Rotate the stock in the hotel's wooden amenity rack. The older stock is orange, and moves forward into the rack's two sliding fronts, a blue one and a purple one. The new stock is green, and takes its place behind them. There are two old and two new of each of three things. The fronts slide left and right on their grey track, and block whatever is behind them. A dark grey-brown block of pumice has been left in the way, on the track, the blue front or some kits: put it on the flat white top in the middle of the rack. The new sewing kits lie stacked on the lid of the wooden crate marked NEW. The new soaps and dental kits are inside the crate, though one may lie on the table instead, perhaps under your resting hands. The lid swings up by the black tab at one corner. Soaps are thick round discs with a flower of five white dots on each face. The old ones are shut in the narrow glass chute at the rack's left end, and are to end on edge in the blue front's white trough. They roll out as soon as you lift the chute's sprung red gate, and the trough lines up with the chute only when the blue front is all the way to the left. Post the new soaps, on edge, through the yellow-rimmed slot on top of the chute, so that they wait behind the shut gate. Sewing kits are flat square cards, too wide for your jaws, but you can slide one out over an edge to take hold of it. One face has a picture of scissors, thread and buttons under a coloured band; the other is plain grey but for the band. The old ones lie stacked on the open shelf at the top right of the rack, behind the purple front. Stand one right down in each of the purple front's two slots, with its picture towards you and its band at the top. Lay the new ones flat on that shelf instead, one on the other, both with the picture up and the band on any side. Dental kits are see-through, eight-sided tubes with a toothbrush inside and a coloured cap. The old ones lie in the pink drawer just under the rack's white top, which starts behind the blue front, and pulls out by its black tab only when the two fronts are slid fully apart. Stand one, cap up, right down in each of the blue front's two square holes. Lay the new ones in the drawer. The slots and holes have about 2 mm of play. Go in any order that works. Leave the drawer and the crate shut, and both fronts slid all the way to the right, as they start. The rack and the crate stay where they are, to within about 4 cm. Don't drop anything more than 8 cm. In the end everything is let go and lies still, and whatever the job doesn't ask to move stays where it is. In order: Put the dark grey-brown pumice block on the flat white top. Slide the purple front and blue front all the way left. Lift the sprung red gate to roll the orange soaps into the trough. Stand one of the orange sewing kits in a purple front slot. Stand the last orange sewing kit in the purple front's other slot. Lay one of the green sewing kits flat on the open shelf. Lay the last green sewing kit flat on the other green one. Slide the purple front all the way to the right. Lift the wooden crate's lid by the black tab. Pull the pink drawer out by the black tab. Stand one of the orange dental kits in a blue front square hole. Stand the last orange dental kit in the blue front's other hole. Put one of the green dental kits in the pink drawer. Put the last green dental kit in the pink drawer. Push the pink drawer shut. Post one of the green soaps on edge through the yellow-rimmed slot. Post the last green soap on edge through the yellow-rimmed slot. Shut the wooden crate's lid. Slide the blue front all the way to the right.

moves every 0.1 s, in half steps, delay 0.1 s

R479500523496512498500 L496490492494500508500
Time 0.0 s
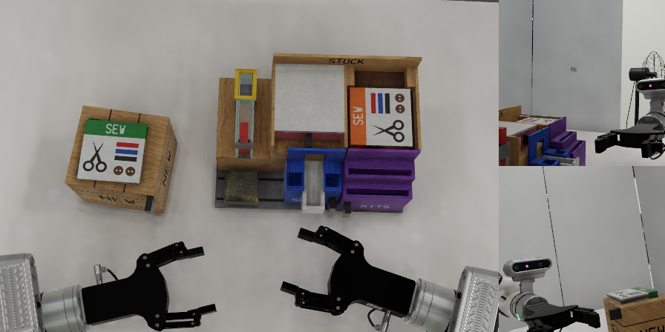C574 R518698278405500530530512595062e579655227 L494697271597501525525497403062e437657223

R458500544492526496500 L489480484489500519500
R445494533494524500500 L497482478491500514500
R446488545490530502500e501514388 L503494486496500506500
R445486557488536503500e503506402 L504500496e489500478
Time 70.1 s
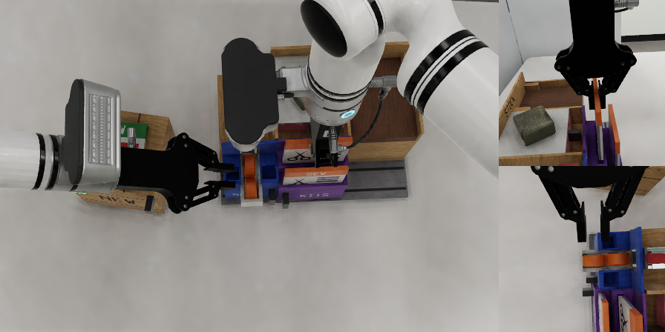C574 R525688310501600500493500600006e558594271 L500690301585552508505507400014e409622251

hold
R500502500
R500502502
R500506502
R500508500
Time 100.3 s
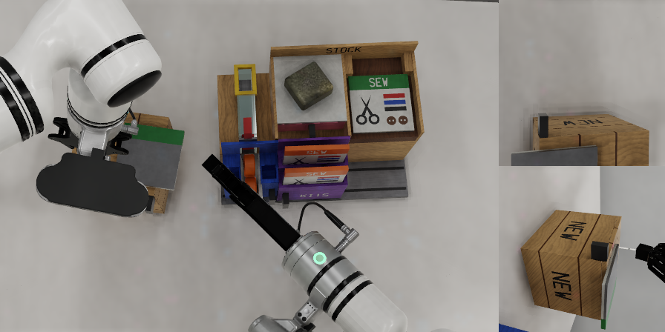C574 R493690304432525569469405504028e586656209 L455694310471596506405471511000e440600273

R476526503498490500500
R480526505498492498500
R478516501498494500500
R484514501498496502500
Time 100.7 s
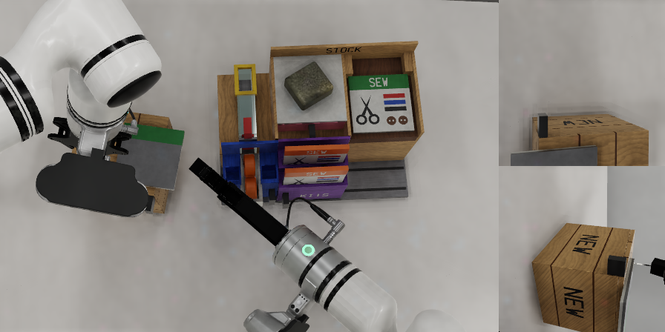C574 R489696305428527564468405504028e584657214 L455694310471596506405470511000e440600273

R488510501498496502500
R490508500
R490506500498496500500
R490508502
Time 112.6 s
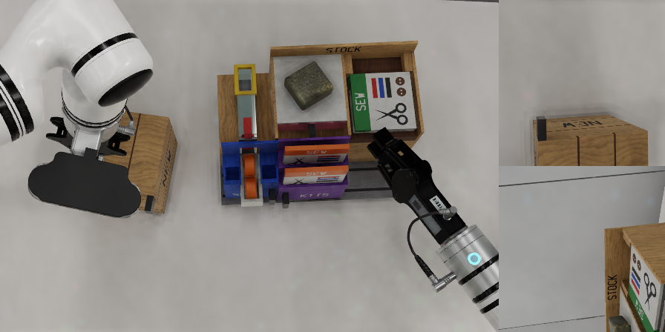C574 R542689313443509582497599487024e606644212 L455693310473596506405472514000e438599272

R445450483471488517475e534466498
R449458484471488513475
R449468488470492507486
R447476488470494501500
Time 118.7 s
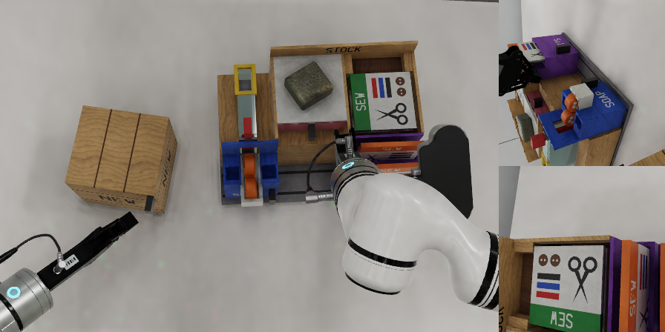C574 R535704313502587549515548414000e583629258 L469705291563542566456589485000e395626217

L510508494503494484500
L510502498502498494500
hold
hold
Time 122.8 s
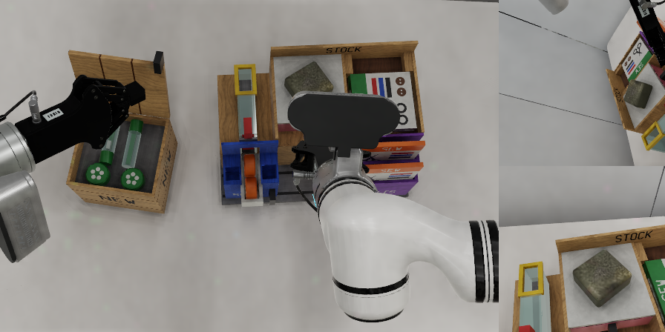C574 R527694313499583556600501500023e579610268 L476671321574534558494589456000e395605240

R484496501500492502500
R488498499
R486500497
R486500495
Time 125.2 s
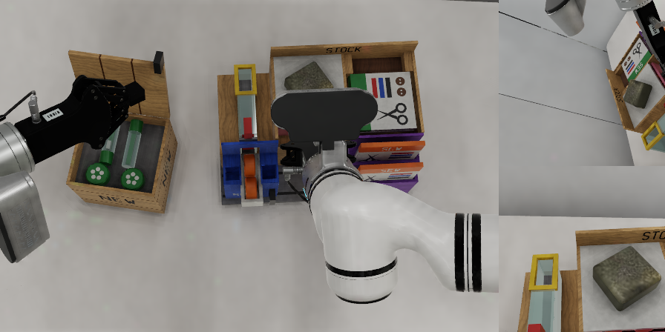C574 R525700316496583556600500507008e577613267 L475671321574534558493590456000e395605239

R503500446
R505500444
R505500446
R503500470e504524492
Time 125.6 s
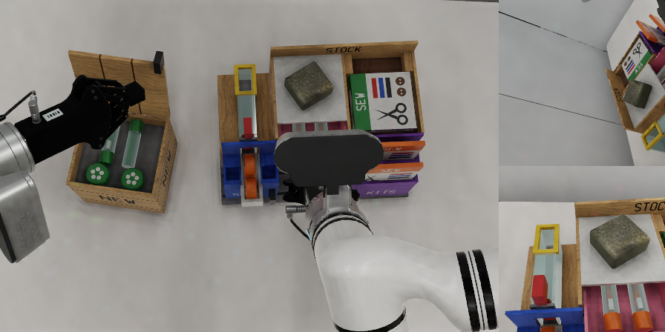C574 R525700305496583555600501507008e578615266 L475671321574534558493590456000e395605239

R501500480e502522492
R503500478
R501500484500500498514
R500500496500500498514
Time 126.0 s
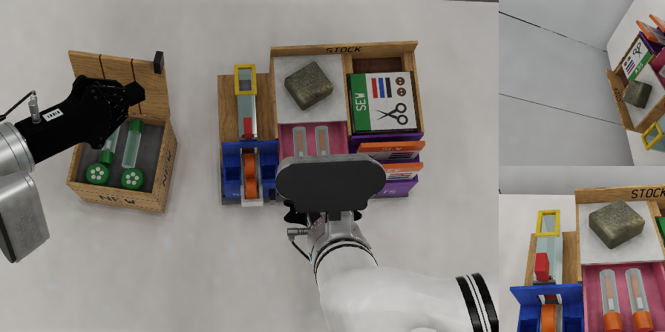C574 R526700300496583555600501507009e579618265 L475671321574534558493590456000e395605239

R502500500500500500510
hold
R504500502
R504500504
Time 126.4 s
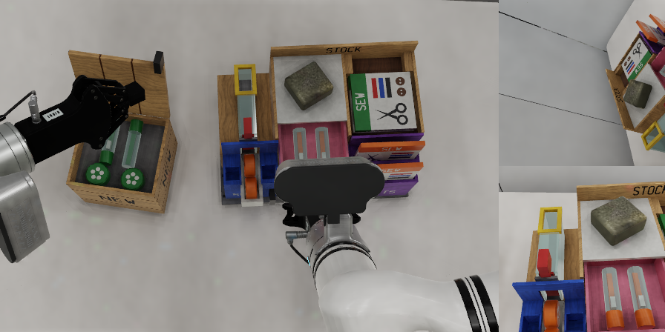C574 R525701299495583555600501507021e579618265 L475671321574534558493590456000e395605239

R504500502
R505470484496498498500
R506442464492498498500
R503456480
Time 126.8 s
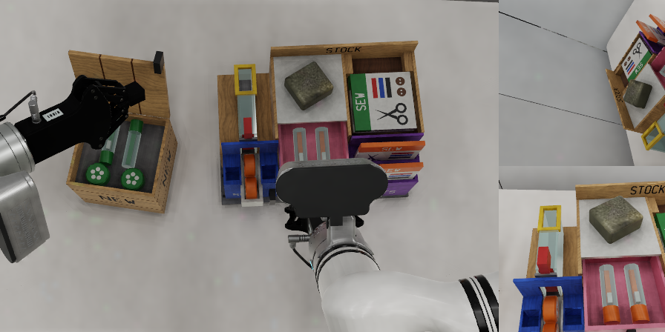C574 R526697296496585553600500508021e579617266 L475671321574534558493590456000e395605239

R504488496
hold
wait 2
R503492530502500496500 L511506481492494494534
R505484560506500492500 L522514465483490489534
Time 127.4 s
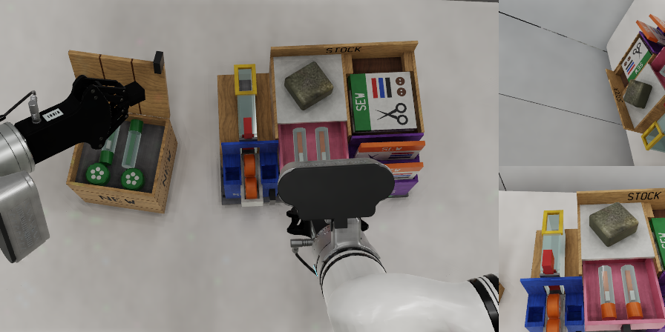C574 R526693296496585552600499508021e579613267 L476671320574534558494589455004e395606239

R503478570508502492500 L524518459479490487526
R503484564506502490500 L524520457477488485507
R503488568508500490500 L530518453475486483500
R498492552506500494500 L524520459479490487500
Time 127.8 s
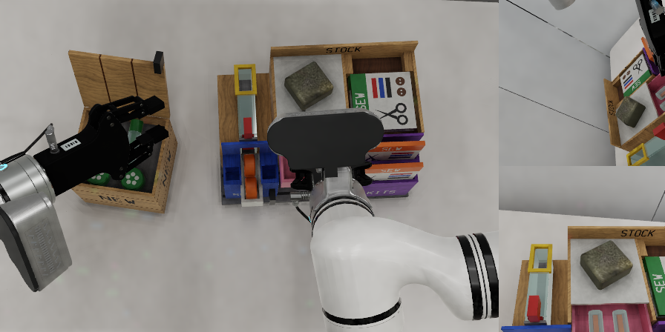C574 R528690310503583556599492506021e576610268 L481673312573535559506582444033e393610233

R495526524 L526520457477488485500
R496558508 L532522448473486481500
R498548498e500540490 L526518459479490485500
R496534500e500532490 L524518461479490487500
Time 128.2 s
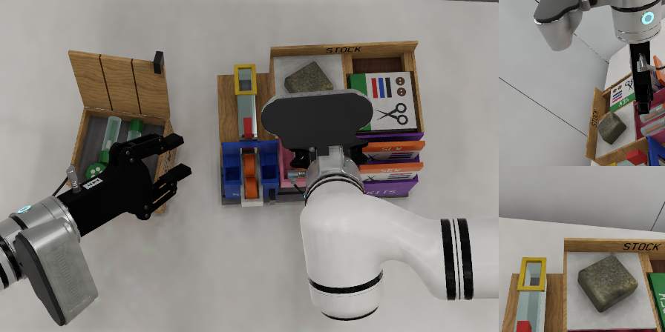C574 R528695316505582558599489506021e574612268 L487677303572537559518571432033e393618224

R498534506 L532516450475486481500
R500528502 L526518459479490485500
R498514496498498500479 L526518461479490485500
R496504498500498500479 L534516452475486481500
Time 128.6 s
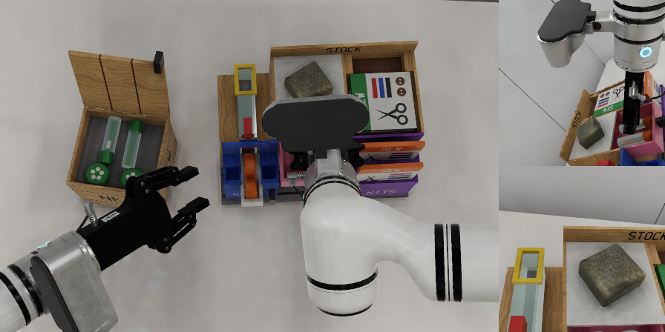C574 R528700317505582558599490506018e574616267 L491680295571538559530559425033e395627214

R498502498500500500485 L528514459481490487500
R498474496498500500485 L526512463481490487500
R498446494498500500485 L532516452477486481500e537536440
R500452504 L526514461481490485500e526524459
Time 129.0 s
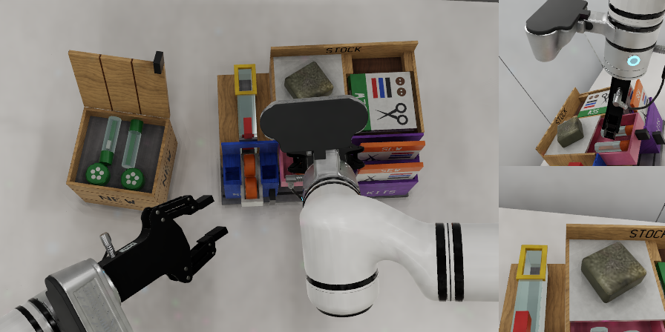C574 R528698315505582556599490507016e574615267 L497683286570540559542544420033e401636202

R498472490492508506490 L526512465483492489500
R491476470483516513490 L534514454477488483500
R491480482488510511490 L528512463481490487500
R493486478486512511490 L526512465481488485500
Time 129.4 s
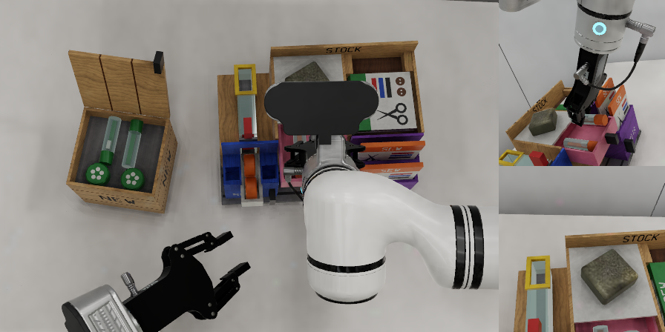C574 R526691312503586550600496500016e575611268 L503687277570542558551526418033e410641190

R488484466479518515490 L532514452477486481500
R493486478484514511490 L524512463481490487500
R493490478484516511490e506506498 L508502492494496496500
R488490466479520517490e508508498 L502498502
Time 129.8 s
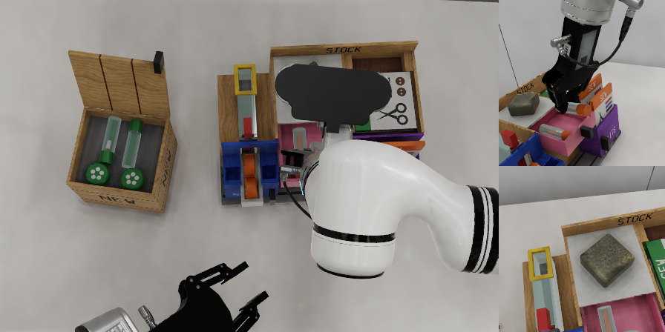C574 R525689307500592540599504490016e576609268 L507689270570543557558513420033e415642183

R486492459473522519490
R490494460473524517490
R490496464475524517490
R490502462475524517490
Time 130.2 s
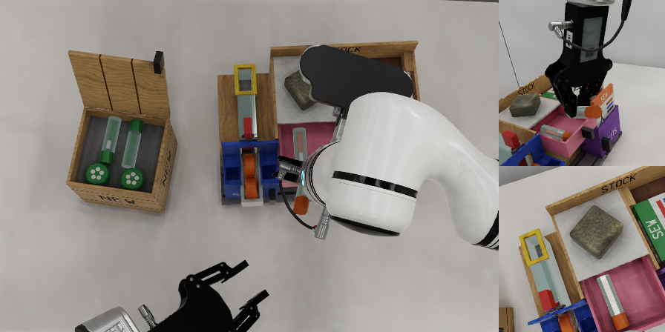C574 R521687299493597523595513473016e578611268 L507689271570542558558513420033e416642183

R492504466475526517490
R492504464475526517490
R492506464473526517490
R492506464473524517490
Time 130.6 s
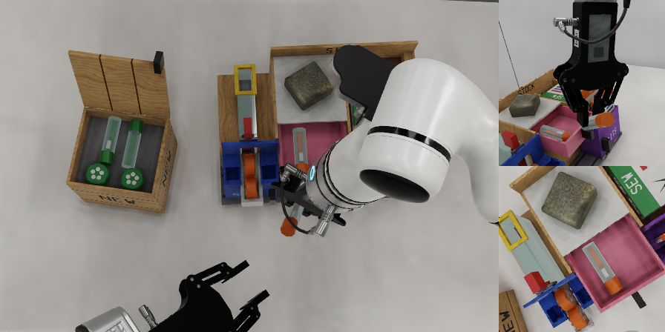C574 R519688291483598507587518454016e581613266 L507689271570542558558513420033e416642183

R490508464475524517490
R488510465475526517490
R491520468475526517490
R495526474479522515490
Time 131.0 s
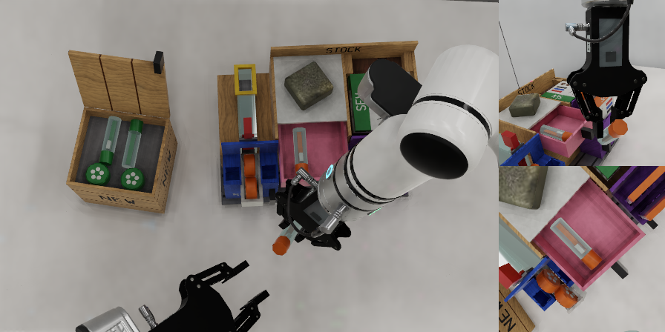C574 R518690285472596493575518436016e585618263 L507689271570542558558513420033e416642183

R497522480484516509490
R495518488488512507490
R496516492490510506490
R500516492492510506490e503526484
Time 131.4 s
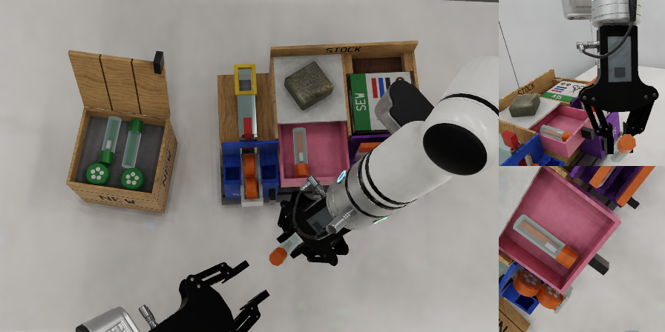C574 R517694281465593487566515426015e588623260 L507689271570542558558513420033e416642183

R498512492494508504490e503524486
R500514492494506502490
R498512494496506504490
R498510496496506504490
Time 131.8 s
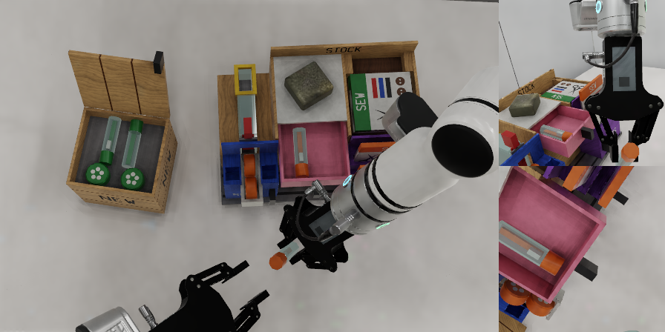C574 R517697280461591485561513422015e588627258 L507689271570542558558513420033e416642183

R498510496496506504490
R498506498
hold
hold
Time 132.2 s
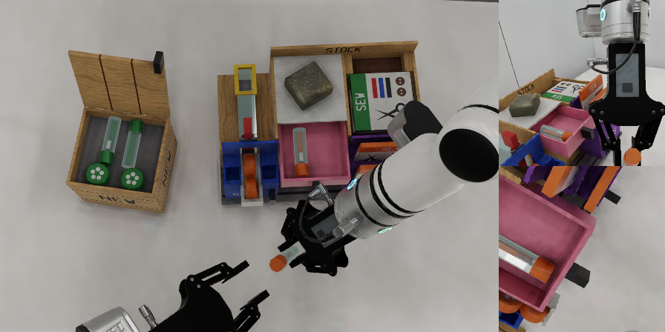C574 R517698279459590484559512420015e589628256 L507689271570542558558513420033e416642183

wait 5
L512506509
L523512517502500498500
L525510521
L521506515
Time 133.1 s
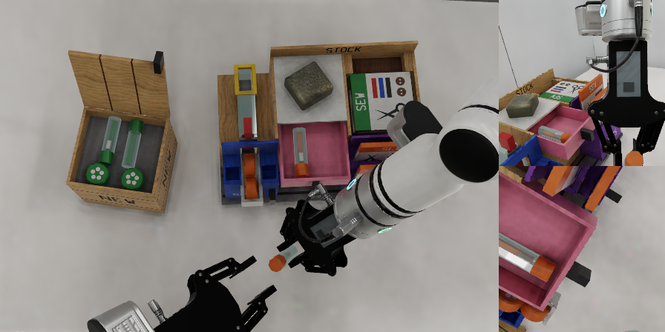C574 R517698279459590484559513420015e589628256 L510691272570542558558513420033e418645184

L510502510
L506504508e501506512
L506506510e503508514
L510504508
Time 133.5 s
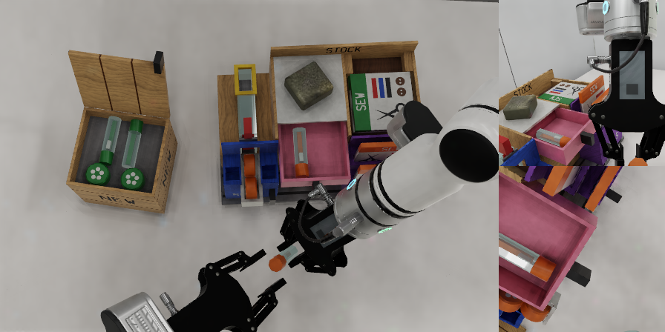C574 R517698279459590484559513420015e589628256 L512692274570541558559513420033e420647186

L510504508
L508504510
L508504510
L506504508
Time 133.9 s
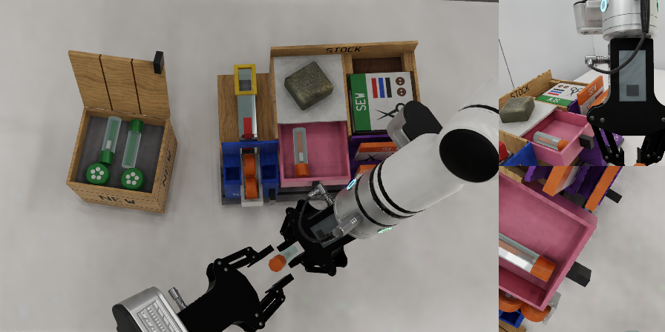C574 R517698279459590484559513420015e589628256 L514693276570541558558513420033e422649188

L502502504500500500467
L498500502500500500467
L498500502500500500479
L498500500500500500485
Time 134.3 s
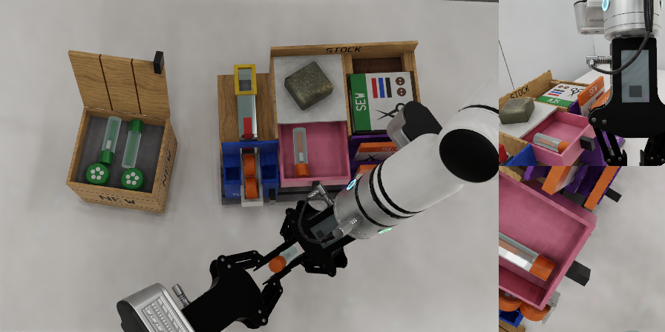C574 R517698279459590484559513420015e589628256 L515693277570541558558513420016e423650188

L498500498500500500485
L498500498500500500485
hold
hold
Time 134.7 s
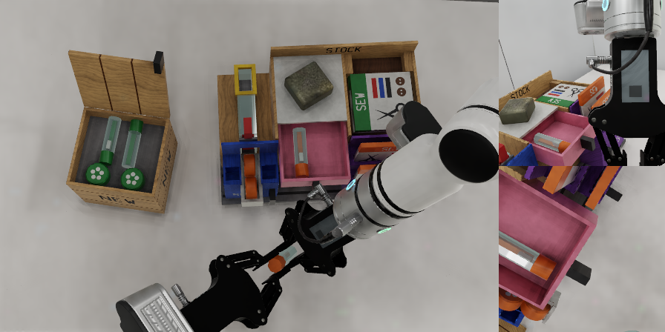C574 R517698279459590484559513420015e589628256 L515693277570541558558513420016e422650188

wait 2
R500500502500500498514
R500500502500500498513
R500500500500500500511
R498500496
hold
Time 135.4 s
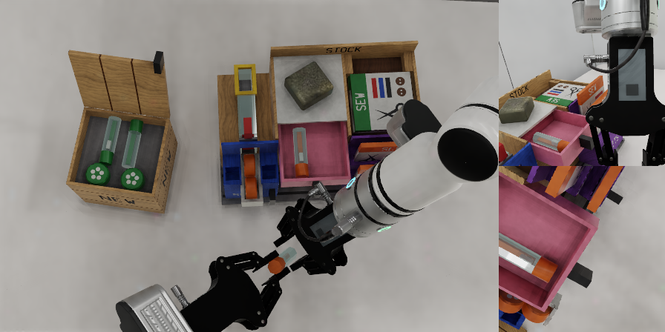C574 R517698279459590484559513420027e589628257 L515693276570541558558513420016e422649188

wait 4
R512472503 L496498500
R524446509 L492494498
R527452515 L492496498
R514480507 L479494523488490505490
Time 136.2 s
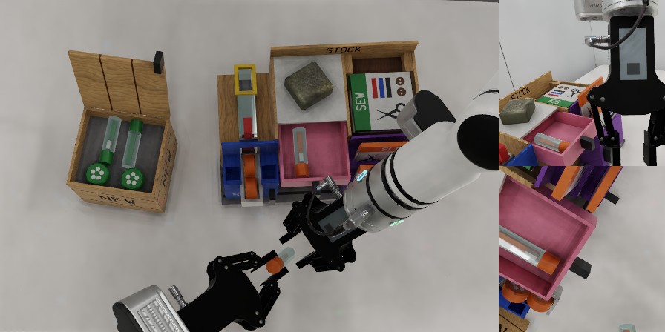C574 R519692280459590484559513420027e591626257 L514693276571541558558514420016e423649188

R506494502 L466490550478480511490
L480486543484484509490
L482490541484486509490e542530540
L470490553479482513490e532534579
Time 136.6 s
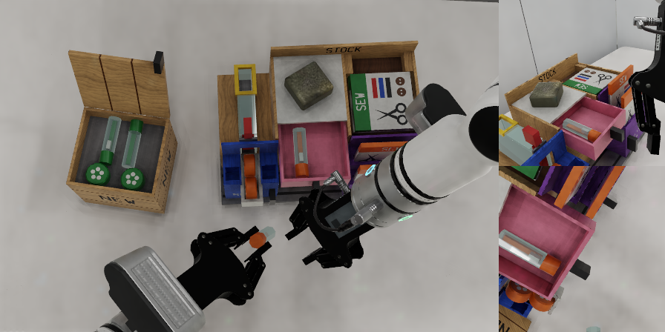C574 R520690280459590484559513420027e591624258 L508692284561552559566508425016e433654188

L480484547486488511490
L492488546484492511490
L484496553477490515490
L498488542484496511490e492498625
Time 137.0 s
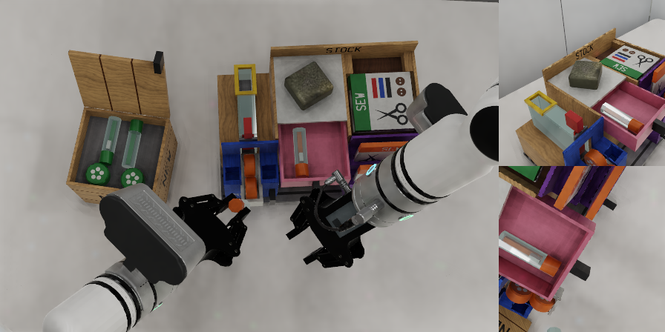C574 R521690281459590484559513420027e592624258 L501691294549566557574504433016e438658205

L505492532484500511490e469482620
L488504537485502517490
L492498536487502513490
L499500524488500509490e486468579
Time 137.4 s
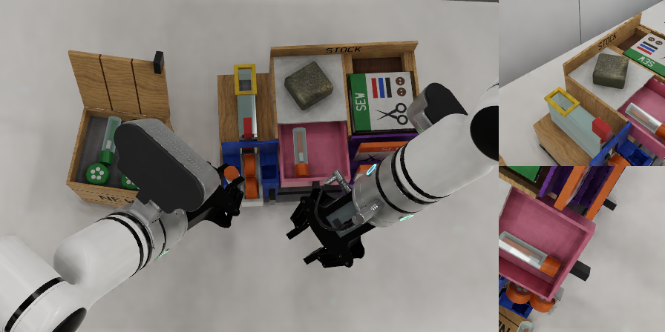C574 R521690281459590484559513420027e592624258 L500690302542576549575501434016e437656228

L499500516492500506490e475468559
L495506514496502506490
L494510510
L498512506
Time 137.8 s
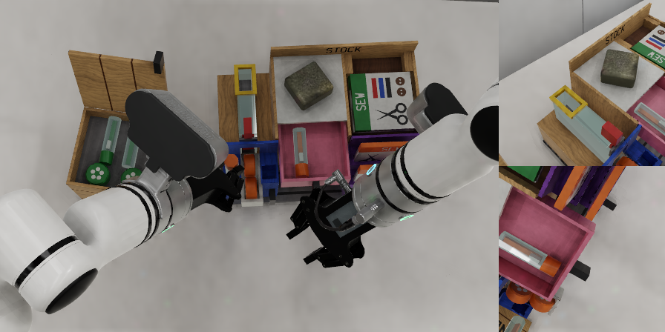C574 R521690281459590484559513420027e592624258 L500691305539580545575500434016e435652238

L500512506498500502490e479484519
L498514504e477480523
L494508510498500504490
L494508506
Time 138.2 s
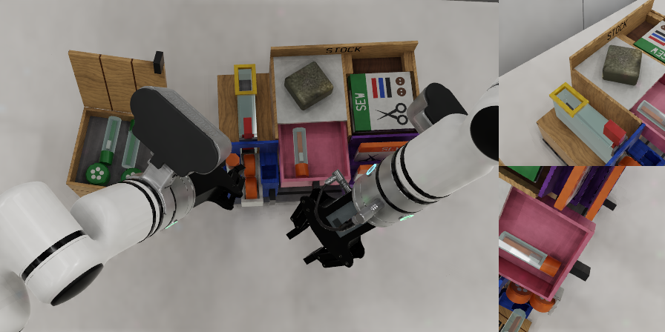C574 R521690281459590484559513420027e592624258 L500693306538581544575500434016e432650240

hold
hold
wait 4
L500502502
L500506502
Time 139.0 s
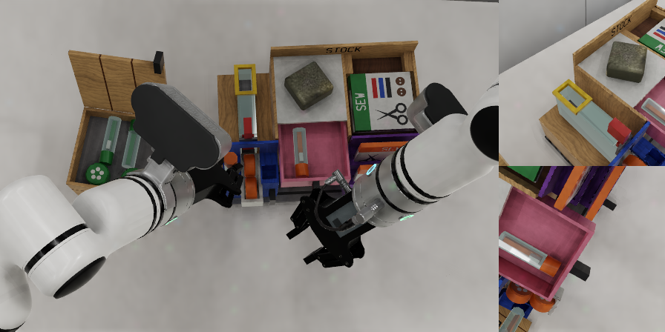C574 R521690281459590484559513420027e592624258 L499694306537582543575500434016e432649241

L502508500
L500512500
L500514498e484492503
L498514498e482492503
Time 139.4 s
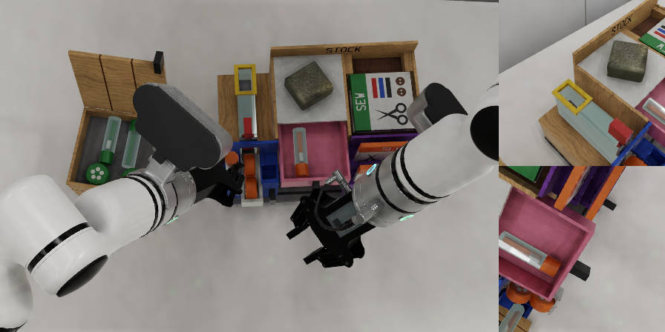C574 R521690281459590484559513420027e592624258 L500695307538582543575500434016e432649241

L496510502
L498512500
L498514498
L498514498
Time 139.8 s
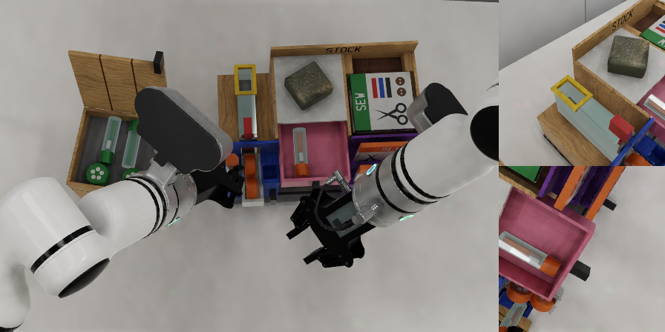C574 R521690281459590484559513420027e592624258 L500697307538582543575500434016e430648241

L500514498
L500516498e490496500
L500514498e488494503
L496512500
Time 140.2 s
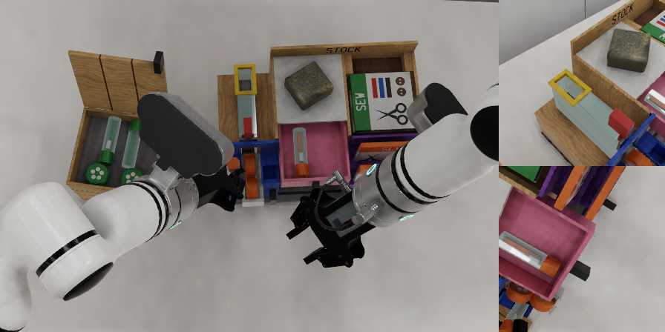C574 R521690281459590484559513420027e592624258 L500700307538582543575500434016e430649240

L498512500
L498512500
L498508500
L500504498
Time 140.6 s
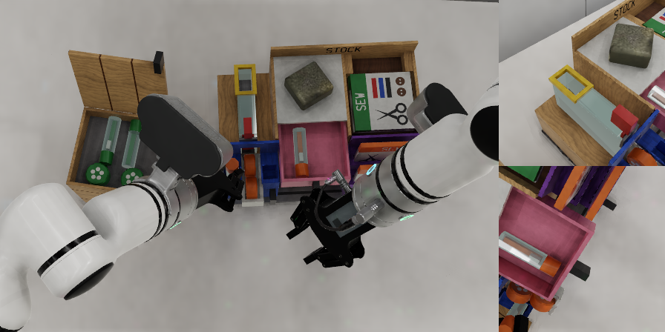C574 R521690281459590484559513420027e592624258 L500702307538582543575500434016e429648240

hold
hold
hold
hold
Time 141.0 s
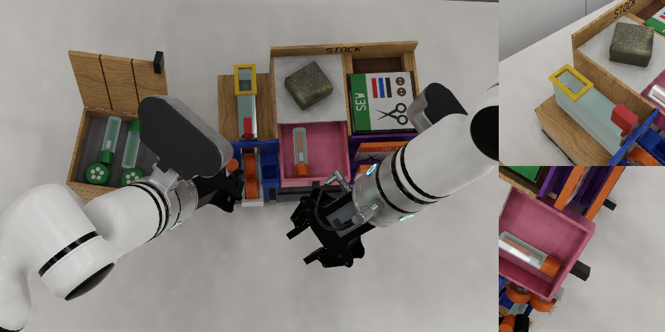C574 R521690281459590484559513420027e591624258 L500702307537582543575500434016e429649240

R500502506512490493494 L500500500500500500514
R501502514523480487494 L500500500500500500508
R501500520529476487500 L500500500500500500506
R503500522531476487500
R505502520529478487500 L491474488
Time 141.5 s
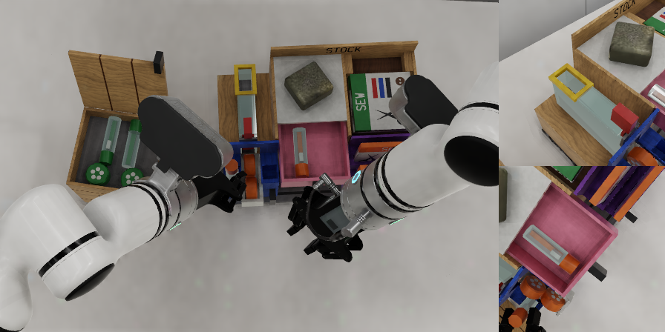C574 R521690283468594494570520431022e590622260 L500702307537582543575500434024e429648240

R503502516523480487500 L483452481
R503502514518484491500 L481454485
R501500514522482489500 L488480493
R503502518527478487500 L498494498
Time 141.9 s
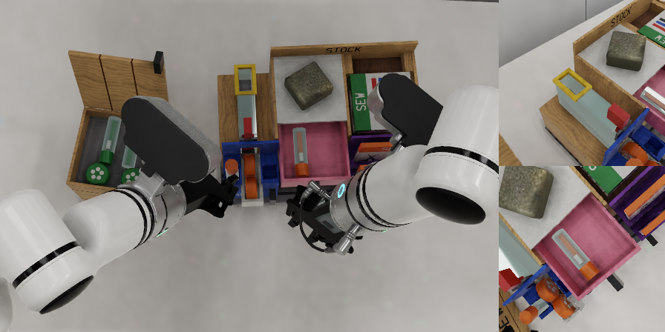C574 R521690286476597506580524445022e589620261 L497695304537582543576500435024e426647240

R501500520529476487500
R501502520529476487500
R499500520529476487500
R499500518529476487500
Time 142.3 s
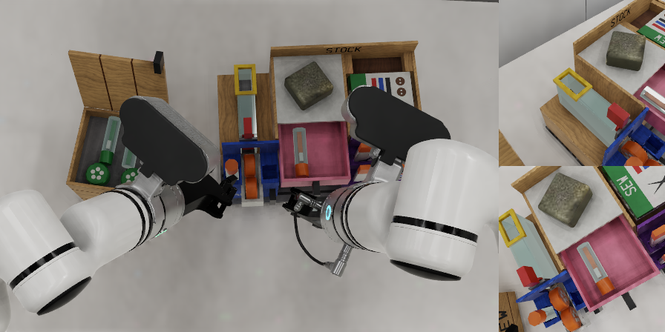C574 R522691291484595525591524468022e587619262 L497695303537582543576500434024e426647240

R499500518529476485500
R499502516529476485500
R496500508518484493500
R496500506514486493500
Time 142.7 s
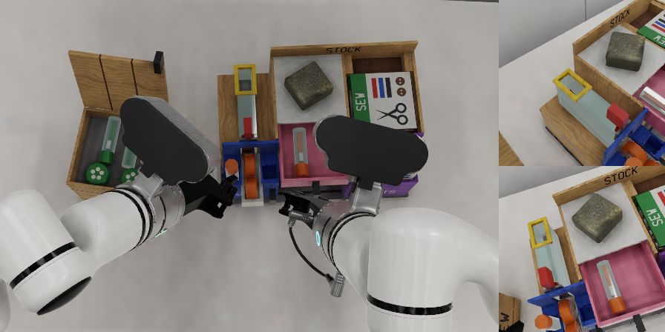C574 R522690294487591540597520485022e585618263 L497695303537582543575500434024e426647240

R501500512518484491500
R498502510518484491500
R498502510518484491500e494514496
R498502510520482489500
